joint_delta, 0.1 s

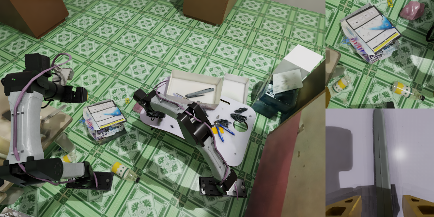R joints 48 136 110 -59 22 49, 366 5 33, 34 -18 -92, -7 -98 17, 36. L joints 12 77 97 -83 6 11, 274 351 310, 45 -2 -89, -2 -100 1, 94. Camera -127 -47 896, 52 3 -85, 5 -100 -1

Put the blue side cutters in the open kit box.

R498523504504507497499
